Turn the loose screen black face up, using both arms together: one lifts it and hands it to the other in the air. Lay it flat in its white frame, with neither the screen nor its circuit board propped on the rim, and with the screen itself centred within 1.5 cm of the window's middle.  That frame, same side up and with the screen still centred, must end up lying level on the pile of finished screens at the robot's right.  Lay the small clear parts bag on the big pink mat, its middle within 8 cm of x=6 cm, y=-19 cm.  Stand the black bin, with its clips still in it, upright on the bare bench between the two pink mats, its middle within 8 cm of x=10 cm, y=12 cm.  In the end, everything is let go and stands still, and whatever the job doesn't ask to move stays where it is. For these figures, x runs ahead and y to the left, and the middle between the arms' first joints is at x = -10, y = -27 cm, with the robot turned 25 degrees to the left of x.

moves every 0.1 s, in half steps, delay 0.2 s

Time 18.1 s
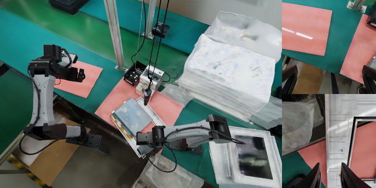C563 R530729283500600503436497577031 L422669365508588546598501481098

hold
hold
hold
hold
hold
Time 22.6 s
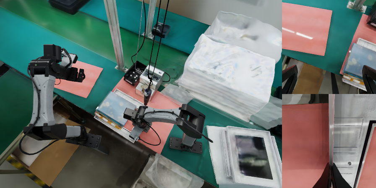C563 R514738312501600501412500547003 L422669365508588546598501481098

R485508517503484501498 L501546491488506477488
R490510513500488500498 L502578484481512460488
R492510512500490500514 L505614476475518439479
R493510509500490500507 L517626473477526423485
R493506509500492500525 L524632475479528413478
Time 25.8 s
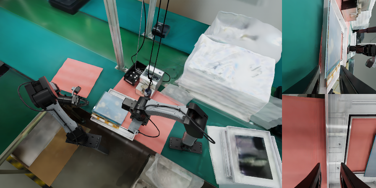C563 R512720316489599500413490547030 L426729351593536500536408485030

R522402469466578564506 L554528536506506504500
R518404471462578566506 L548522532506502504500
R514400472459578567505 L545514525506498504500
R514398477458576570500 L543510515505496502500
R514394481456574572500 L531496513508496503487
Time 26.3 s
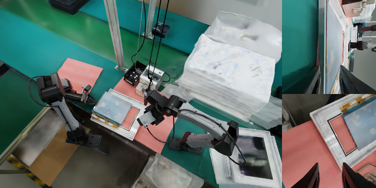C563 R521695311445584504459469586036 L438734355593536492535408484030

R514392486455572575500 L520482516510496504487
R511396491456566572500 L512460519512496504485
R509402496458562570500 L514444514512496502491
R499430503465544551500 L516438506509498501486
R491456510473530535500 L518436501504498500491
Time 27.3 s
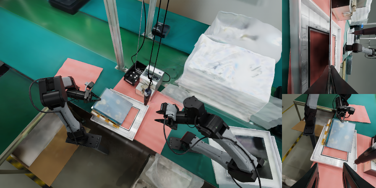C563 R527670306416550523521491597037 L444722355593535495534407484002

R486490514501504508500 L500448506507502506499
R486492514503502507500 L503464501
R489492511502502506500 L504476498
R492492508 L504482500
R496496506 L503484503
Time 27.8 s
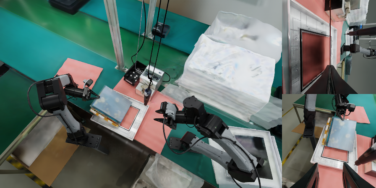C563 R526670307415547524523492597037 L444716356593537495535408483002

R498500505 L502486504
L501490502
hold
hold
hold
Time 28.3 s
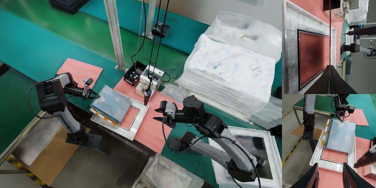C563 R525669308415546524523492597037 L444714356592538495537409481002

hold
L505496496
L510492492502502499499
L530472472507508501499
L545454453512512502499
L566434429523522503499
L576422416531528502499
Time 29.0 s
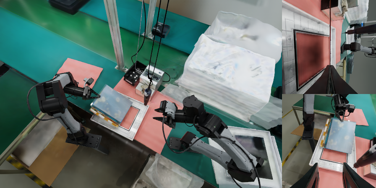C563 R525669308415546525524492597037 L448710353591540493537411475002

L578414416546532496499
L575412419554536490499
L568412435563536480499
L565410447570538471499
L561412464579538465499
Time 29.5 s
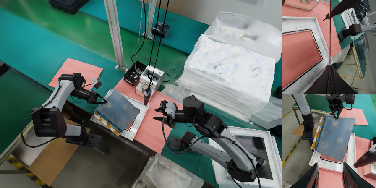C563 R525669308415546525524492597037 L462692335587547484528427437002

L559410475589540463499
L559412480596542460499
L558414484600542460499
L553422491595540463499
L549428497589536465499
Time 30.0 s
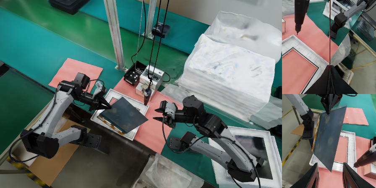C563 R525669308415547525524492597037 L472679322588543479496463407002

L539444510570526471499
L531458517555516477499
L522470526541508483499
L516474528531504485499
L514476529527502487499
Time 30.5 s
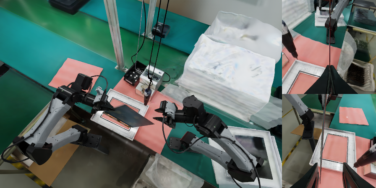C563 R525669308415547525524492597037 L477672318589539477477494403002

L513478527525502487499
L513478527523500488499
L513478527523500488499
L513480525520500490499
L510486520516500491499
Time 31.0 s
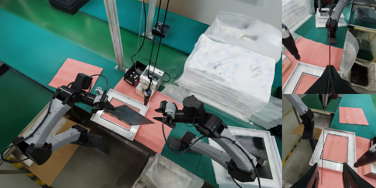C563 R525669308415547525524492597037 L478671319590539478477499403002

L508490514510500494499
L505496511507500497499
L502500506
hold
hold
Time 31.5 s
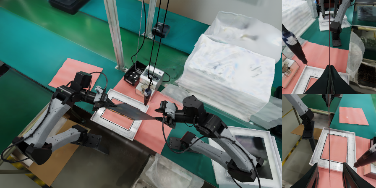C563 R525669308415547525524492597037 L479669322591537480476507403002

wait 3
R494502500
R490506502
R473516507501500502500
R456520514
R445520519
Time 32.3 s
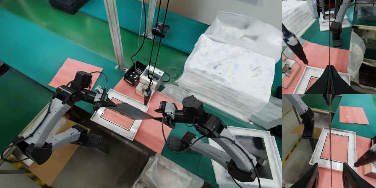C563 R524671307415548524523492597037 L479669322591537481477507403002

R444514526501506508500
R449502528504508509500
R454494526505508511500
R466484518505506511500
R479482513505506511500
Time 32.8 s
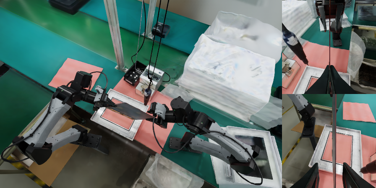C563 R515678310416550522521493598037 L479669322591537481477507403002

R489482509504504509500
R492484506503504507500
R493486503500502506500
R494488502500502506500
R496490502500502506464
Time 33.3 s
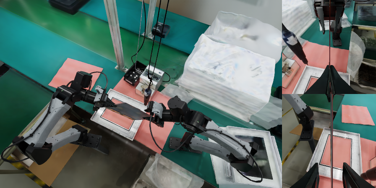C563 R513678311415547523522492597037 L479670322591537481477507403002

R498492501502502504464
R498498501500502500485
hold
hold
R500496500
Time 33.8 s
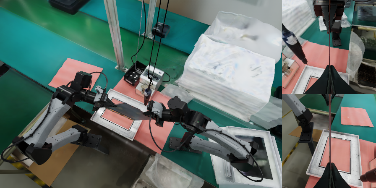C563 R512677311414546524523492597002 L479670322591537480477506403002

R500496500
R500496500
L501500502500500500529
L501500502500500500529
R500496500 L491498504500500500524
R500492500 L481494506498500501505
R499492498 L457488511495494504500
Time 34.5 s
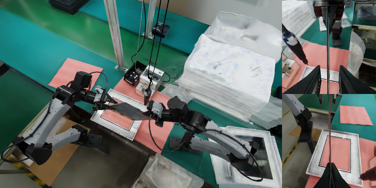C563 R512678312416548524524493597002 L479669322591537481476508403031

R499490498 L435484516492488508500
R492492501508500499499 L418496521485468517500
R486494504511502495499 L413510521480454526500
R470502510519510483499 L413526525473436535500
R458506520528518473499 L411532535472426542500
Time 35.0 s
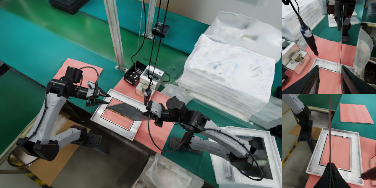C563 R511679311416549524523492597002 L467667330591542497493508401033

R445512529540528462499 L405540548467416546500
R442524542547538452499 L397546560462408548500
R444536552557548444499 L388550568457404548500
R446540557564554441499 L381548573460400549500
R447540559570558440499 L380544572463404546500
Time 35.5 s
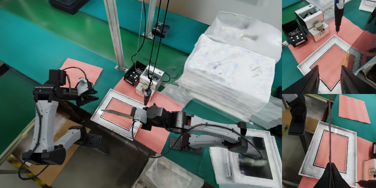C563 R496685310433563539523467592002 L451671338570565531539501408033

R447546561572560440499 L382542566466410542500
R453552559573558441499 L404530551473428533500
R460552554572556444499 L428522534482446525500
R477552549566550446499 L453512517489464515500
R489550541559544449499 L468504507495476509500
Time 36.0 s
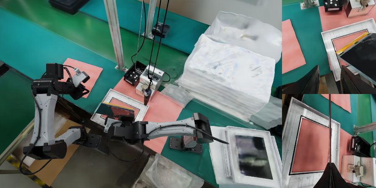C563 R477701316473560576523428565002 L434678350536584540575499434033

R513542536547538457499 L478500505496484506500
R528532530538532462499 L484500502498488505500
R540512522531522470499 L486498504497488503500
R538496519524514475499 L488500503497490503500
R535486516521508478499 L490500502499492503500
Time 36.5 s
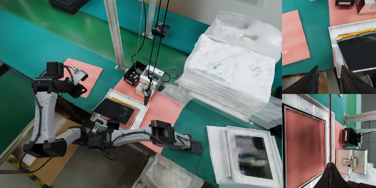C563 R471715320501547588521414546002 L432679350531586541580500440033

R528482514518502482499 L494502500
R526486515518500480499 L496502500
R525490513517500478499
R525490513517500478499
R525490513517500478499
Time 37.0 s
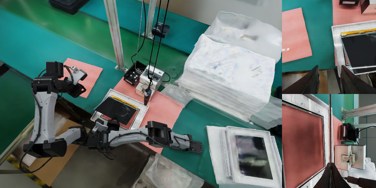C563 R472714320504546589523413544002 L431678351528586542582501443033

R521490513516498480499
R517492510513498484499
R512494508508498488499
R510498504505500491499
R508504503501500493499
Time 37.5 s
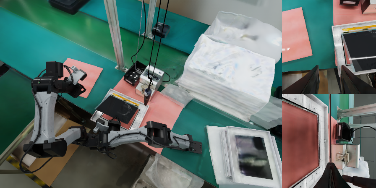C563 R474713322507540592517409538002 L431678351528586542582501443033

R505506502
R503506501
R502504499
hold
hold
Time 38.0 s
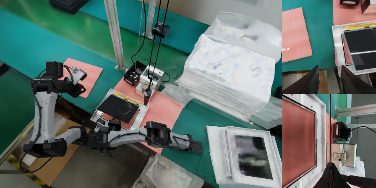C563 R475713322508538592514408537002 L431678351528586542582501443033

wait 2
R499506498
R499510498
R497526497503500501499
R496538495504502500499
R494548496507502501499
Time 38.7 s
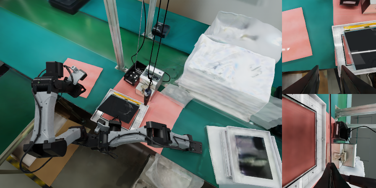C563 R476714322508538592513408537002 L431678351528586542582501443033

R491550495508502503499
R491538495507502506499
R489530494506500510499
R489520494506500510499
R491516495504500509499
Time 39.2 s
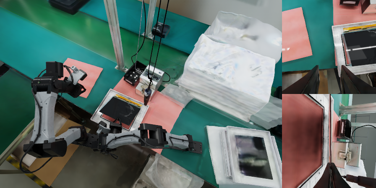C563 R476724322511535593510407534002 L431678351528586542582501443033

R491512495503500507499
R493508494501500508499
R492512492500500506514
R492516490500500506506
R491526489498500505505
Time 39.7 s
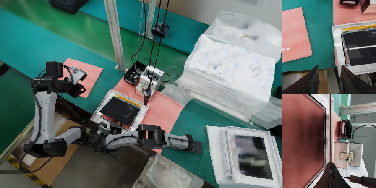C563 R476725322511533594512406532004 L431678351528586542582501443033

R490532487496500506500
R489538485493500509500
R489544485489500511500
R490550482482500514507
R490554482476500514507
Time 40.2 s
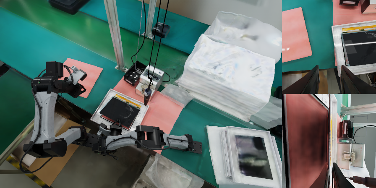C563 R475730321509533594513406532009 L431678351528586542582501443033

R489550479462500518507
R487536473452500526500
R482516468444500532505
R479504461436502540500
R476490462439500536500
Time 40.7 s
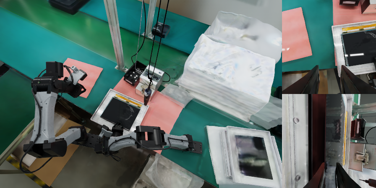C563 R476738318508546588516412545019 L431678351528586542582501443033

R476476464445500534500
R476458464459500526500
R481446465469500519500
R498442468478508520505
R513436473481516523505
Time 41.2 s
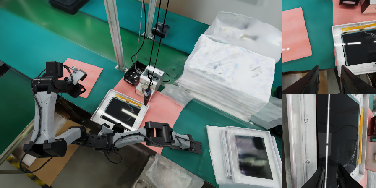C563 R475734314502566575527427563021 L431678351528586542582501443033

R534446482484538539500
R545460488487556551500
R558480493487570557500
R564494497486580560500
R566498496488584564500
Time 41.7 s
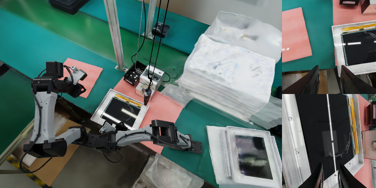C563 R481728314506568574551435556024 L431678351528586542582501443033

R565494501488588566500
R566492503489590567500
R564492502491590567500
R565496499490590565505
R564498497492590564505
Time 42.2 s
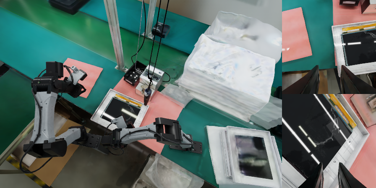C563 R493728317518571568588458521024 L431678351528586542582501443033

R563508495491590562500
R560516494492590558500
R544518492492574549500
R528516488491558541500
R509508485492538532500
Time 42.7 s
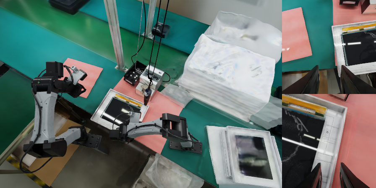C563 R507731321529576558595487470029 L431678351528586542582501443033

R496500486490524524500
R492496486491514519500
R493494488489510515500
R493494488491508515500
R493492488490506513500
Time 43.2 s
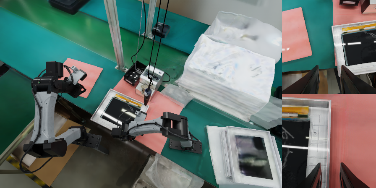C563 R508732321530578555592493461029 L431678351528586542582501443033

R494494490492504512500
R497496493494504507500
R498500496
hold
hold
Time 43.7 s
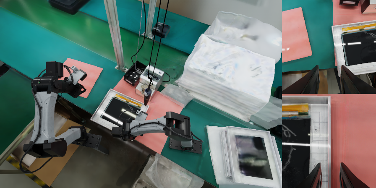C563 R507730319526582551591497458029 L431678351528586542582501443033

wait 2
R502506504
R502510506
R503524512
R507540517
R508548520
R507550521
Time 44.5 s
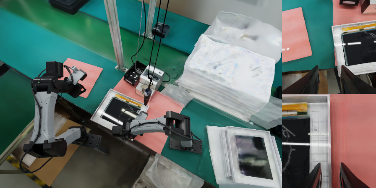C563 R508732320526582550590498456029 L431678351528586542582501443033

R503542518
R502536514500494496500
R502526510502494495500
R500520506502494495500
R503518503501494493500
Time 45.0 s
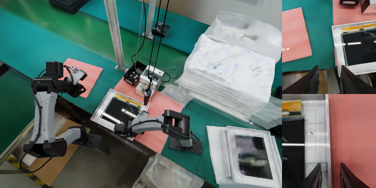C563 R508737323525583550589500455029 L431678351528586542582501443033

R506516504501494493500
R506516504501494491500
R506516504501496491500
R503512503501496493472
R503506503502498495472
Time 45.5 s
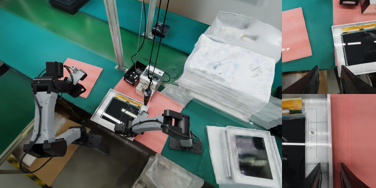C563 R509739323525583550590498457021 L431678351528586542582501443033

R503502503501498497489
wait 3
R503496501503500501498
R503492501
R501480502505500507498
R501466502508500510498
R501462502509500511498
R497458503508500514498
